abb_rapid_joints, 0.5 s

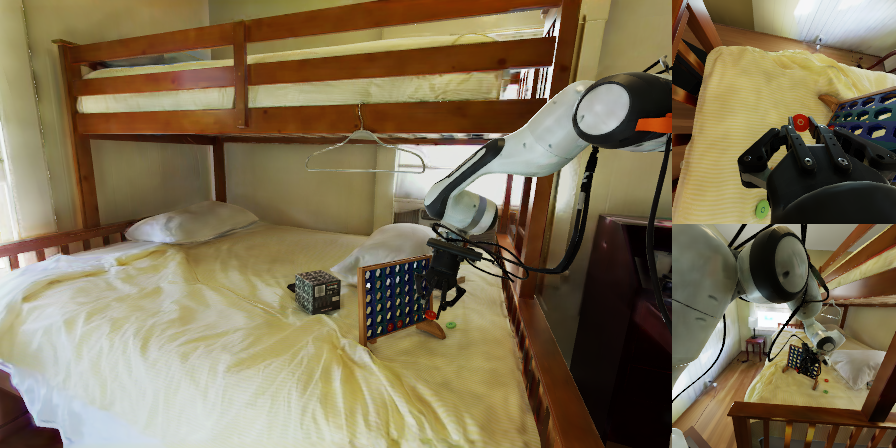R joints -23 32 0 -101 30 111 21, 564 -127 127, -10 56 -82, 88 44 19, 31. Camera 161 603 523, 71 -67 -20, -68 -73 2
MoveAbsJ [-23.4,32.2,-0.3,-101.1,29.7,110.9,20.7], vmax, fine, tool0;
g_MoveTo 30.6;

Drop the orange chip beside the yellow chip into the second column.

MoveAbsJ [-15.9,16.4,-0.1,-107.9,19.2,123.2,17.7], vmax, fine, tool0;
g_MoveTo 0.3;
